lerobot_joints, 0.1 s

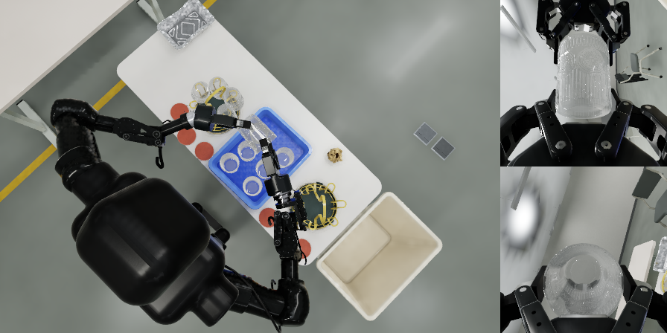R joints 46 -51 18 99 -36 7 39, 387 -35 459, 46 87 18, 29 5 -96, 79. L joints -16 38 -34 -109 62 8 -27, 384 23 461, 56 -82 9, 23 6 -97, 69. Camera 211 -150 1388, 9 9 -99, 72 -70 0
{"right_j1.pos": 45.6, "right_j2.pos": -50.8, "right_j3.pos": 18.1, "right_j4.pos": 98.7, "right_j5.pos": -35.5, "right_j6.pos": 6.7, "right_j7.pos": 39.5, "right_grip.pos": 91, "left_j1.pos": -16.1, "left_j2.pos": 38.1, "left_j3.pos": -34.5, "left_j4.pos": -109.4, "left_j5.pos": 61.9, "left_j6.pos": 8.1, "left_j7.pos": -27.3, "left_grip.pos": 79}

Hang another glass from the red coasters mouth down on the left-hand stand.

{"right_j1.pos": 45.6, "right_j2.pos": -50.8, "right_j3.pos": 18.1, "right_j4.pos": 98.7, "right_j5.pos": -35.5, "right_j6.pos": 6.7, "right_j7.pos": 39.5, "right_grip.pos": 100, "left_j1.pos": -16.2, "left_j2.pos": 38.1, "left_j3.pos": -34.4, "left_j4.pos": -109.5, "left_j5.pos": 61.8, "left_j6.pos": 8.2, "left_j7.pos": -27.3, "left_grip.pos": 63}
